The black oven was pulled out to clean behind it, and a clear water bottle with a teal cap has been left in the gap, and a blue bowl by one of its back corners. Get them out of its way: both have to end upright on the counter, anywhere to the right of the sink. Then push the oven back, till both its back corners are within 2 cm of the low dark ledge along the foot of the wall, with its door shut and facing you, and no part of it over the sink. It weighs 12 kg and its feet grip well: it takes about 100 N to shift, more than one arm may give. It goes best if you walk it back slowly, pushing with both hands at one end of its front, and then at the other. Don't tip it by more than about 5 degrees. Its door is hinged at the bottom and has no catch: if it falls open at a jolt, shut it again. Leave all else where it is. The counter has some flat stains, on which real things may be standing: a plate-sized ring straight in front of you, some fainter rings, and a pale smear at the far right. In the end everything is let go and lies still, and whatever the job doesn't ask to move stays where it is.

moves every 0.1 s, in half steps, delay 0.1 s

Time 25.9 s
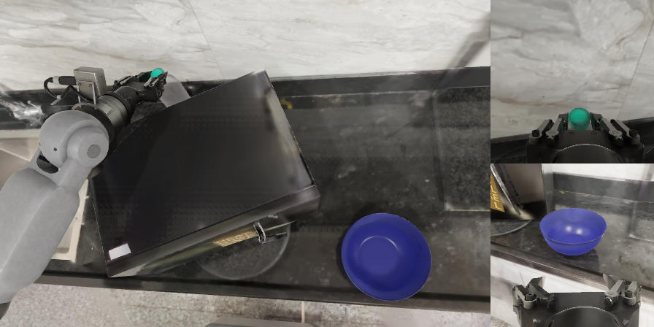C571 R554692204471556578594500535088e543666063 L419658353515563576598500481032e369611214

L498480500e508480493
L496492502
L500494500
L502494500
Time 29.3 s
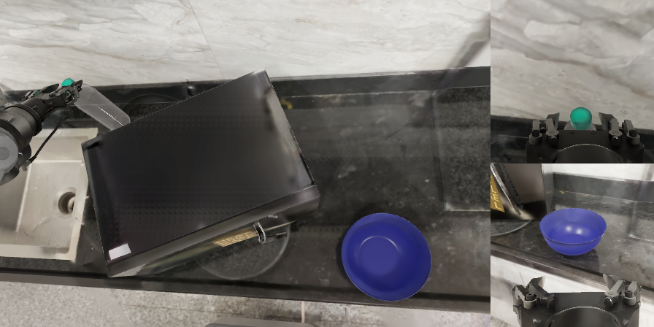C571 R554692204471556578594500535088e543666062 L362662353496563578600499506061e351607204

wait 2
R488502503504498502500 L501494490
R476504506508494503500 L502486480
R445508510519488509500e485496489 L495476460502502502500
R419510516527482512500e481506489 L490472445506502502500
R395520516529476518500 L482484425508504501500
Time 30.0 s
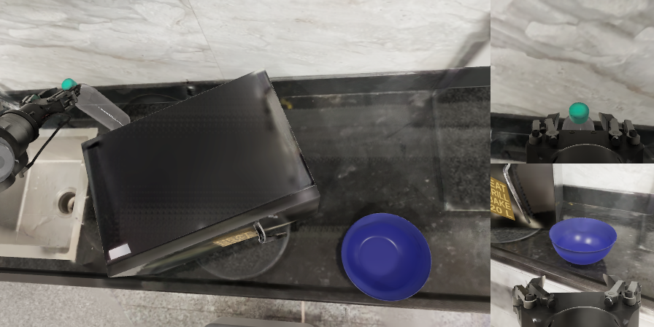C571 R544693206462544581591500542088e541669062 L362659346497561579600499505061e345604198

R383516523532474520500 L481494413510506501500e427470413
R375514524532474522500 L477510408512506501500e423484408
R375512524530474522500 L473518408512508501500
R375510524526472522500 L475532408512510499500
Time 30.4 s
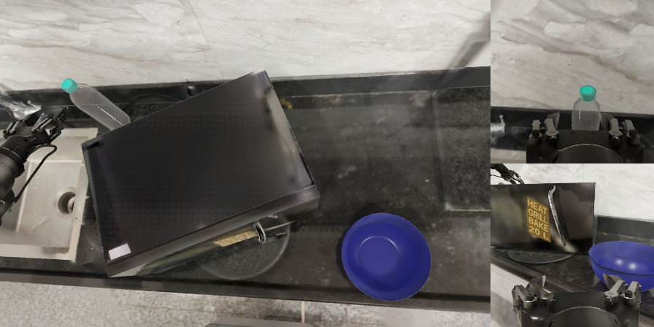C571 R519696211442519580581500559088e540677065 L357659330499553585600499501061e330602182

R377508524524472522500 L477532412514510499500
R375504524522474520488 L481538413514510499500
R373502524518474519488 L481540415514510499500
R372494524515474517482 L483542415516510497490
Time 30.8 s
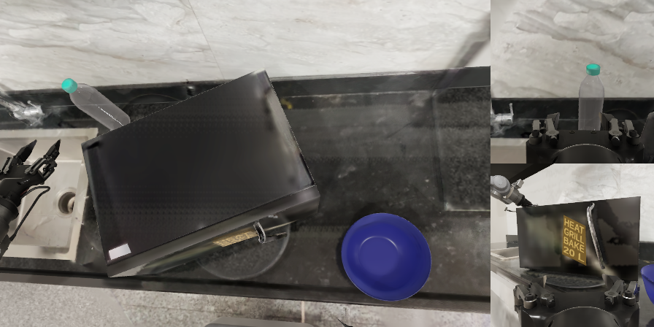C571 R494697216427498568568501573078e543688075 L351665313505544590600500494061e315613163

R371490522513476515489 L487544415516512497490e438608403
R371482520509476513484 L493546416514512497487
R369476520507478509489 L498544418516512495492
R371464520510482501483 L506542417516512495489
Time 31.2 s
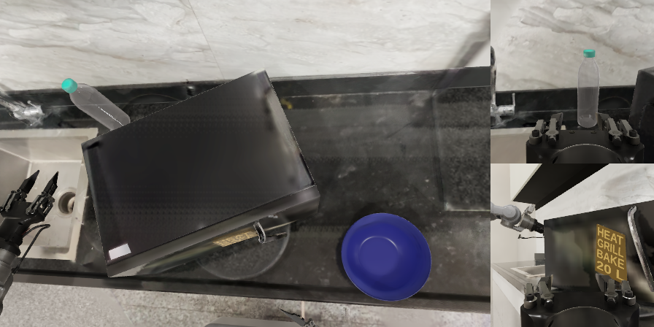C571 R468695220418487555556501583060e545700090 L348673297513533594599501486047e306637144

R371452518514486497488 L508544417513512493493
R379442520525494486483 L518536420515514493490
R385440523532502477489 L518530422518514495493
R399438522538508473484 L524536420514514495489e537574405
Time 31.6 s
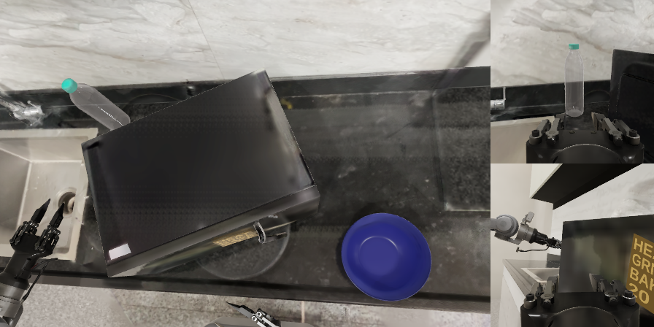C571 R444687225414489550552483584041e543710105 L352681281524522595597500475035e308667123

R411442521542510469489 L528538422512514495492e537548411
R423450520542510469483 L534536423512514495489
R431454519542512469489 L538538425510514495493
R437462519540512469484 L544536428508514495490
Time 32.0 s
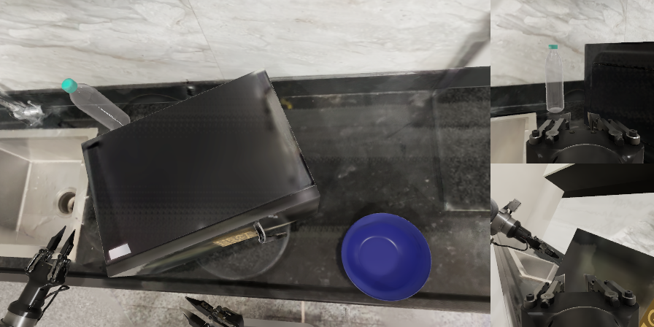C571 R429679231417494556550447569023e539717120 L359688265535513593594499465023e315677107

R441462517540512469489 L549532430508514495493
R447466518540512467487 L555530431508516495489
R447468516540512467492 L561532433506516496492
R451472516538512467490 L565530439506514498492
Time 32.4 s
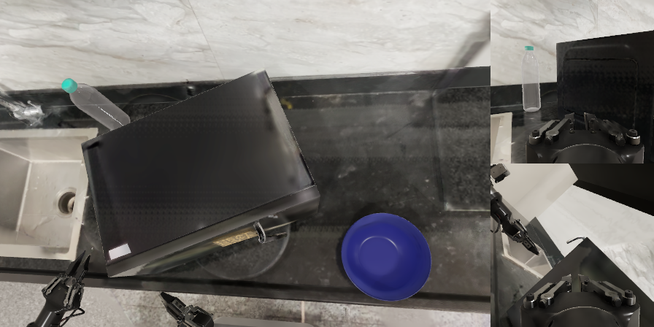C571 R419673236422498563538419545005e535720136 L369693252545506589589499455011e321679096

R453476514538512467500 L572526440506514498500
R457482513537512465500 L578520446504514496491
R459486513535512463500 L582518451502512496494
R465492513530512468500 L588512465502506496500
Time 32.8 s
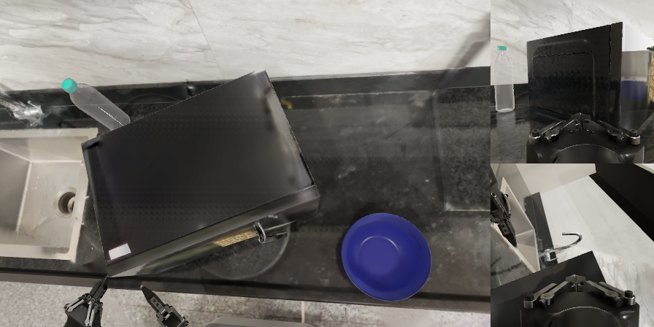C571 R411670240429500570518403518000e532719150 L384697241553501585585500447000e324680091

R471494510526510472500e468500547 L588510477
R479500508518508478500e470508522 L581502490502498498500
R484500505511504487500 L572498500502496498500
R490500503507502491500 L557498506502494498500e521544510
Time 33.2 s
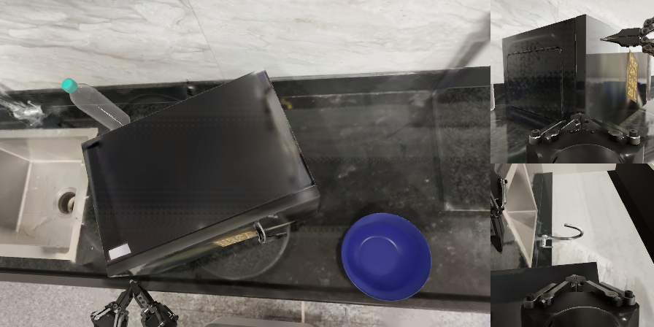C571 R407669241433500575503400503000e527719158 L399699239551501586586500449000e327684091

R494500502506502494500 L545496507502494498500e523544510
Re481512489 L535496509502494498500
Re479516484 L533496509500494498500
L525498508500494498500
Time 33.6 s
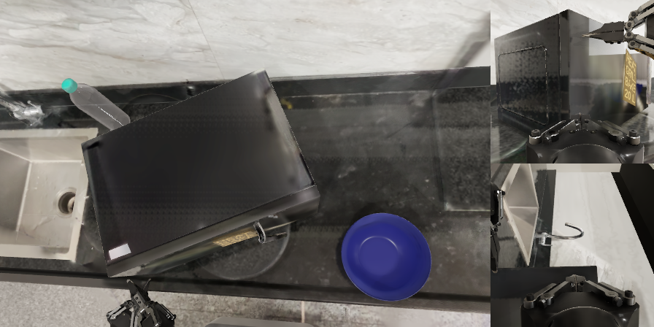C571 R406669241434500575501400500000e526720159 L406699241547500588588499453000e330690093

R502502504 L519496507
L510498503
L504498502
hold
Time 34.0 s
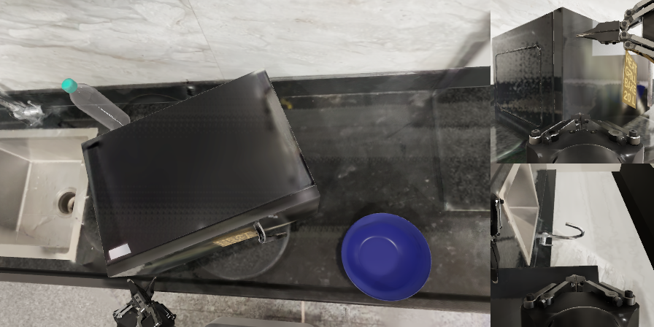C571 R406669242434500575501400500000e525720158 L408698241546499589589499454000e331694095

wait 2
R500502502 L502500506
R502502506 L503500510
R505500508 L503500510
R505498508 L501504510
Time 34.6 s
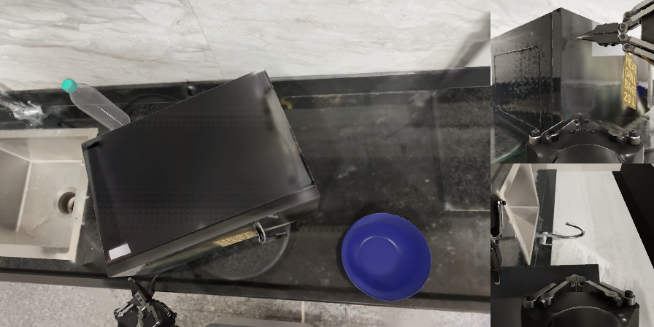C571 R406669243434500575501400501000e525720158 L409698243546499589589499454000e331695096

R503500508 L499504510
R499500510 L495504510
R499498508 L496502506
R498496506 L496502506
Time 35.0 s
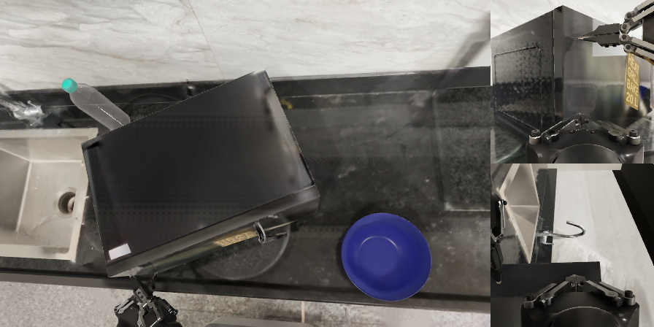C571 R407669244434500575500400501000e525720158 L409698244546499589589499454000e331696097

R496496504 L497502508
R496498506 L497502508
R496496506 L496504506
R498496506 L492504507
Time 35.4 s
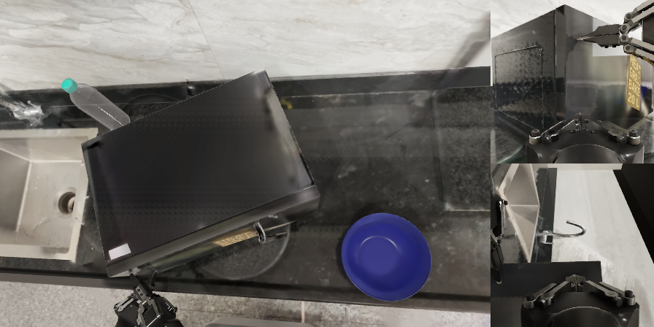C571 R406669245434500575500400501000e524720159 L409698245546499589589499454000e331696098

R501496510 L489504507
R501496512 L487502507
R503498514 L485502509
R503498514 L485502509
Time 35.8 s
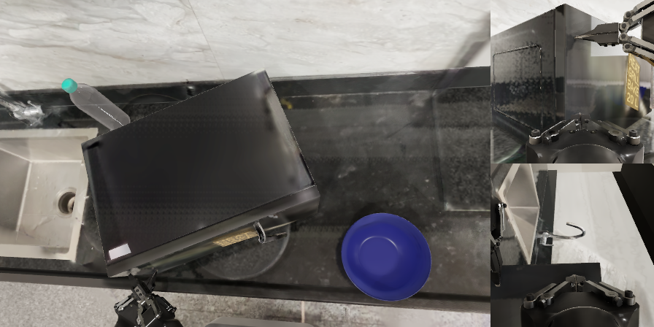C571 R406669245433501574500400501000e524720159 L409698245547499588588498453000e331696099

R505498514 L485502507
R505498514 L485502507
R505498514 L485502507
R505498514 L485502509
R505498514 L485502509
R505498514 L485502507
R505498514 L485502507
R505498514 L485502509
R505498514 L485502509
R505498514 L485502507
R505498514 L485502507
R505498514 L485502509
R503498516 L485502509
R503498518 L485502507
R502498520 L485502507
R502498522 L485502509
R500500500500500500500 L485502509
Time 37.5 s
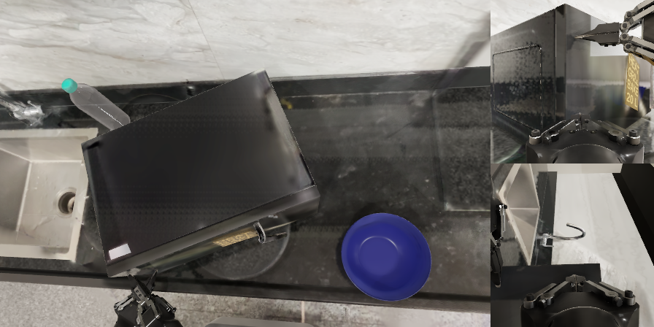C571 R406669245433501574500400501000e525720159 L409698245548499588588498452000e331696099

R500500500 L485504507
R498500504 L485502507
L485502507
L485502509
